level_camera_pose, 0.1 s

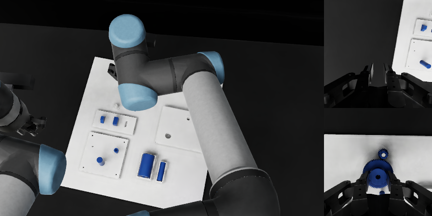R -74 1019 420, 0 100 -1, 98 0 -20, 31. L -318 904 256, 0 100 0, 100 0 -9, 21. Camera 1069, 0 95 32, 100 0 0
R481755355500600499598500480031 L420726314500600500600500491021

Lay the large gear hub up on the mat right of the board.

R494745350500600500598500480000 L443732325500600500599500484021
